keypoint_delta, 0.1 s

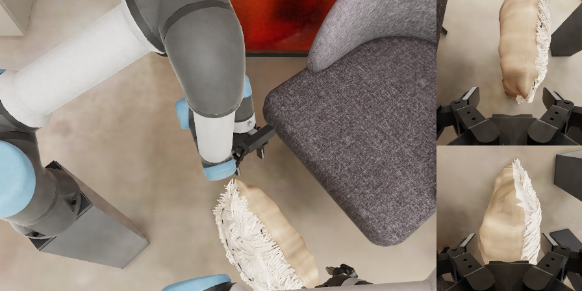R 271 1125 23, -30 93 21, -81 -13 -57, 85. L 90 1084 345, 18 88 -44, -77 -15 -62, 85. Camera 1577, 0 94 35, 100 0 0

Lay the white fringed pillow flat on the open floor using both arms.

R500500500 L476541486499498498507495488
